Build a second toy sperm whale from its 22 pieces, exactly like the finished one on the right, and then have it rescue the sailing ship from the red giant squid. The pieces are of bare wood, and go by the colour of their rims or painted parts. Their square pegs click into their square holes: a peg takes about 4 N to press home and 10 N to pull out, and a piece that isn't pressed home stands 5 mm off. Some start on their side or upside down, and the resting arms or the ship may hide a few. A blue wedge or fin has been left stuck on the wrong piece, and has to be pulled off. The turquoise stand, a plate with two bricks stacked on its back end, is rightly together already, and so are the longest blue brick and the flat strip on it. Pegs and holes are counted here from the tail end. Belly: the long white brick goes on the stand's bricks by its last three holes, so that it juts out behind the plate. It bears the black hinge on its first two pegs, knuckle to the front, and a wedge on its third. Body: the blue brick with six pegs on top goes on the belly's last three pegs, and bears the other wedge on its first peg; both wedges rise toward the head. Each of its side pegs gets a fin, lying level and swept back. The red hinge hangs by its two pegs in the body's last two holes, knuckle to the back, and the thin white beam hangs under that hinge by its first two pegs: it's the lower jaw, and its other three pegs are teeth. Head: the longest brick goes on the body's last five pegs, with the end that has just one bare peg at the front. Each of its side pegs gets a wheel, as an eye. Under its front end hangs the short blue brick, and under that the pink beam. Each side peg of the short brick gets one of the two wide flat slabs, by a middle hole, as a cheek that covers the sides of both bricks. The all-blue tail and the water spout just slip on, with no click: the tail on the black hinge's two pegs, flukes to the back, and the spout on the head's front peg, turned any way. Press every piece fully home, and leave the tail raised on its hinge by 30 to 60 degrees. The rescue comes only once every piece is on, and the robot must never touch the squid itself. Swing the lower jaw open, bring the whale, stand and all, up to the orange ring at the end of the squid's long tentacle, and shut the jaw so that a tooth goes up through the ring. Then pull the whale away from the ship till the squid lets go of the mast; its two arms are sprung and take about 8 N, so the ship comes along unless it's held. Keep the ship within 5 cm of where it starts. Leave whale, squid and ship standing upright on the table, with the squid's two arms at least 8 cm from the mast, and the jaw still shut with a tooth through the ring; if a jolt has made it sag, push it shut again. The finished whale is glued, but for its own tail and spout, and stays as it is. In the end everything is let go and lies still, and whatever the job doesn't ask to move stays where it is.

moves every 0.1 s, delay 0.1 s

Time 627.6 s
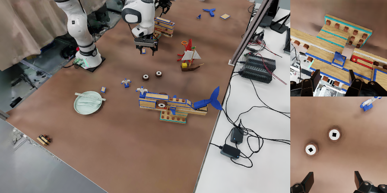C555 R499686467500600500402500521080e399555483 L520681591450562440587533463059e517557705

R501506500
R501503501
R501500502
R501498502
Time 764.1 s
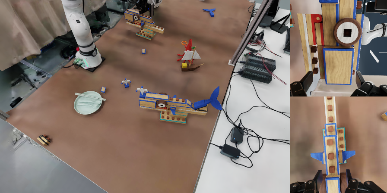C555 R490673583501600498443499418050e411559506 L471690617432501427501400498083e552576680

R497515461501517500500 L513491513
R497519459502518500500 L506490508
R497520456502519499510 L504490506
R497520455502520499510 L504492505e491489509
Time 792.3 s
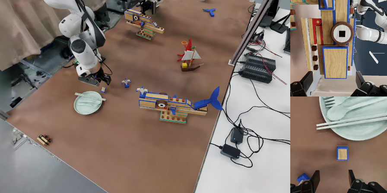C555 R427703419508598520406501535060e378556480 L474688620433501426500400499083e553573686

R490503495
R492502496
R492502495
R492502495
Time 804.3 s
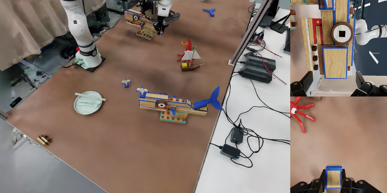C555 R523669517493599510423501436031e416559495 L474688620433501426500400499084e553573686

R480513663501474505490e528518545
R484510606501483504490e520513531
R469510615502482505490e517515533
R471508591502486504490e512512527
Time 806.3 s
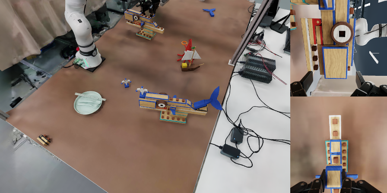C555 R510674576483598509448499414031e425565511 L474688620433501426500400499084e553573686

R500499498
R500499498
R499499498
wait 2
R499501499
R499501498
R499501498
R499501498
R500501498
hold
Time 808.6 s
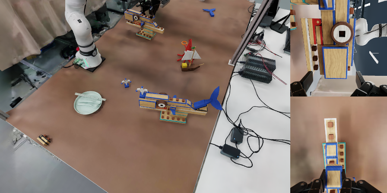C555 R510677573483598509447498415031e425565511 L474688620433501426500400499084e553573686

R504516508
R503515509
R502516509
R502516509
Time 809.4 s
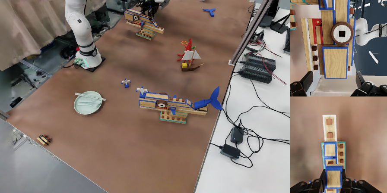C555 R508680574483598508448498415031e425566511 L474688620433501426500400499084e553573686

R506509508
R506509508
R505508507
R505506506
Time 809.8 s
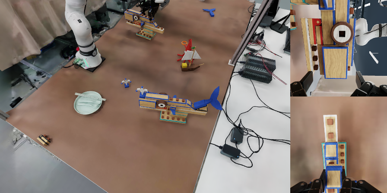C555 R509682575484598508448499415031e426566512 L474688620433501426500400499084e553573686

R504502505
R503499504
R502497502
R501497500
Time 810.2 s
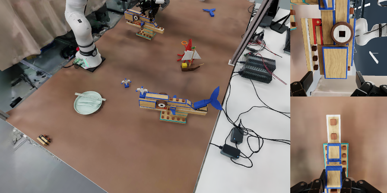C555 R510683576484598508449499414031e427567513 L474688620433501426500400499084e553573686

R499497499
R498498499
R497499499
R497499499
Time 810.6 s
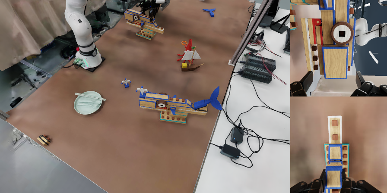C555 R510683576484598509449500414031e427567513 L474688620433501426500400499084e553573686

R498499499
hold
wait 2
R499502500501500501490
R498505500
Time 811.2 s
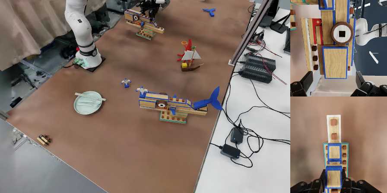C555 R510683576483598509449499414031e427567513 L474688620433501426500400499084e553573686

R499507500
R499507500
R499507500
R499507500
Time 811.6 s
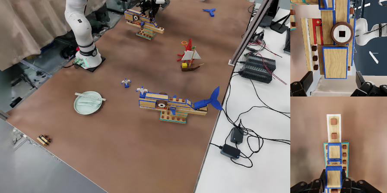C555 R510683576483598510449499414031e427567513 L474688620433501426500400499084e553573686

R499506500
R499506500
R499504500
R499503500
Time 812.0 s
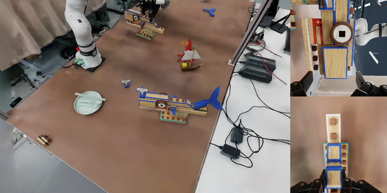C555 R510684576482598510449499414031e428568513 L474688620433501426500400499084e553573686

R499503500
R499503500
R499503500
R499502500
hold
R499498500
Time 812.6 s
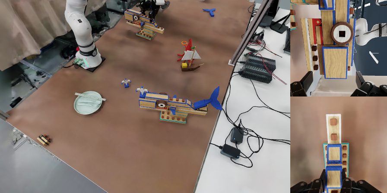C555 R510685576483598510448499414031e428568513 L474688620433501426500400499084e553573686

R499497500
R499497500
R499497500
R499497500
R499501500
R500505500
R499508500
R498512499499500501490
R498514499
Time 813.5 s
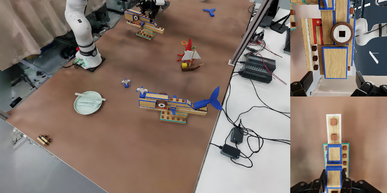C555 R510686576483598510448500414031e428568513 L474688620433501426500400499084e553573686

R497517498
R497518498
R496520498498500503490
R496521497498500503490
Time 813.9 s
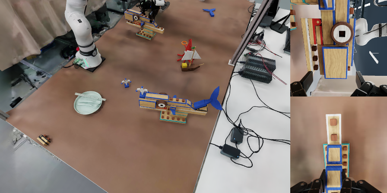C555 R510687576483598510448500414032e428568513 L474688620433501426500400499084e553573686

R496521497498500503490
R496521497498500503490
R496521497498500503490
R496521497498500503490
R496521497498500503490
R496521497498500503490
R496521497498500503490
R496521497498500503490
R496521497498500503490
R498511499499500502490
R500500500500500500490
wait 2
R500500500500500500520
R500500500500500500520
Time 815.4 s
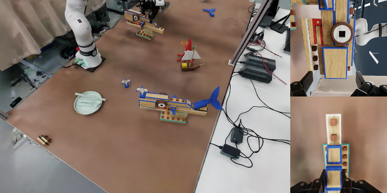C555 R509687576483598510448500414034e428568513 L474688620433501426500400499084e553573686

R500500500500500500520
R500500500500500500514
R502500498
R503500498
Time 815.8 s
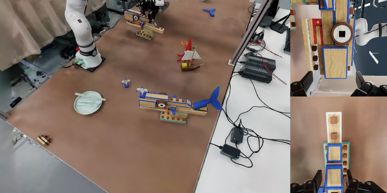C555 R509687576483598510449500414051e428568513 L474688620433501426500400499084e553573686

R503500498
R502500498
R502500499
hold
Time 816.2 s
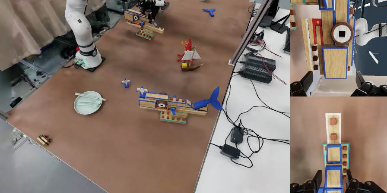C555 R509687576483598510448500414051e428568513 L474688620433501426500400499084e553573686

hold
R504484498
R506468496
R508452495500500500537
R508441494500500500537
R505453494499500500536
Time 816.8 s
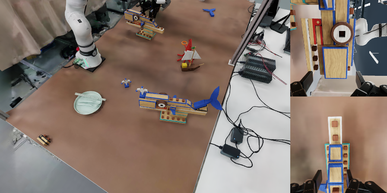C555 R512676575483598511448501415072e426566512 L474688620433501426500400499084e553573686

R502471495499500500523
R500488496498500501509
R499498496
R499500497
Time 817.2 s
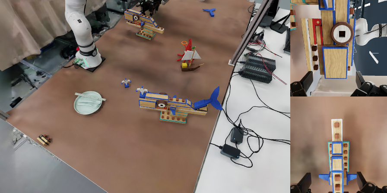C555 R512671575484598512448502415088e424565510 L474688620433501426500400499084e553573686

R500500497
R501499497
R503499498
R504499499
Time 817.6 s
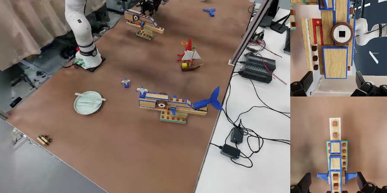C555 R511671574483598511448500414088e424565510 L474688620433501426500400499084e553573686

R503500500
R503501501
R502502501
R501502501
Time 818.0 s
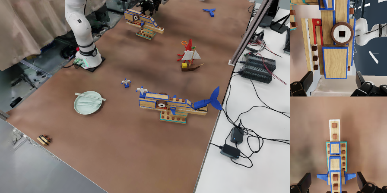C555 R512670574483598510448500415088e425565510 L474688620433501426500400499084e553573686

hold
hold
hold
hold
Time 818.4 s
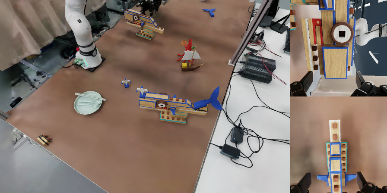C555 R513671573483598509448499414088e425565510 L474688620433501426500400499084e553573686

R502498494500499499500e498498497
R510495475498497497500e497496491
R522490445497495494500e493492482
R532482409495492492500e488488471
R535474375493489490500e479483461
R520476401495491492500e478484468
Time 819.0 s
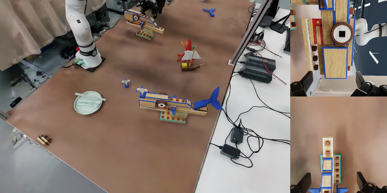C555 R526668548491600501453496412088e425564505 L474688620433501426500400499084e553573686

R510472384493490492500e468481465
R499469364489487492500e458479464
R493477394491488494500e463482472
R484472371489487495500e455482471
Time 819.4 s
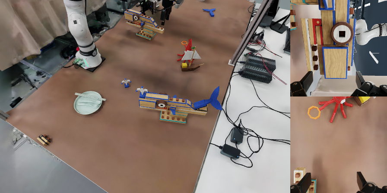C555 R533659510498599489460489409088e420560495 L474688620433501426500400499084e553573686

R472468353485484496500e447482475
R473476388488487497500e455486482
R459471373486486499500e447486485
R444468364482485502500e442488491
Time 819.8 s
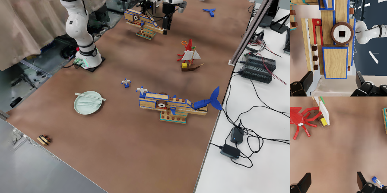C555 R528650467500596472470473408088e410557489 L474688620433501426500400499084e553573686

R452476399486487502500e451490496
R437473392486487504500e447492501
R426471393484486507500e445493508
R412468388481486511500e444495514
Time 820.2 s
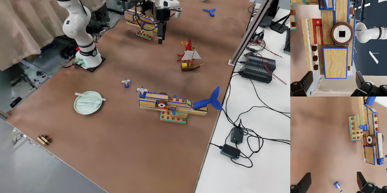C555 R512640428497589455482455413088e400555487 L474688620433501426500400499084e553573686

R430478425487489508500e454497514
R431480439489490509500e457498519
R436482453490490510500e463500521
R440484458491490511500e467501521
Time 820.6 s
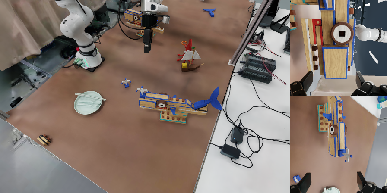C555 R493632403491582443492442419088e391554489 L474688620433501426500400499084e553573686

R452489472494492508500e472501519
R470496489497493504500e478501516
R484501503499494502500
R492503509499494501500
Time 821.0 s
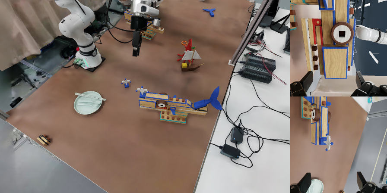C555 R484629396488579440496439421088e388554490 L474688620433501426500400499084e553573686

R494504509500494501500
R494504508500495500500
R493504507500495500500
R493503506500496500500
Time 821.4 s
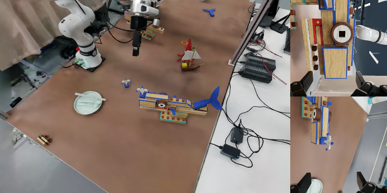C555 R485630397489578439499438421088e387554491 L474688620433501426500400499084e553573686

R494502506
R496501504
R499501502
hold
